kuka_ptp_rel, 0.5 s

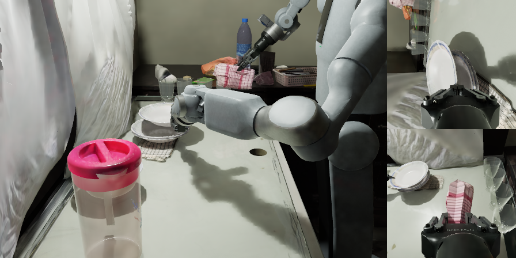R joints -57 -41 -38 121 103 17 -22, 316 -464 185, 68 23 -70, 17 -97 -15, 36. L joints 26 -52 33 -90 39 -17 25, 539 -78 86, 35 -79 -51, -20 47 -86, 3. Camera 359 1105 553, 8 -92 -38, -100 -9 0

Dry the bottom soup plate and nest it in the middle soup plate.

R: GRIP(31.2)
L: PTP_REL {A1 0.33, A2 0.58, A3 -0.19, A4 1.15, A5 0.17, A6 -0.74, A7 -1.27}
L: GRIP(0.0)
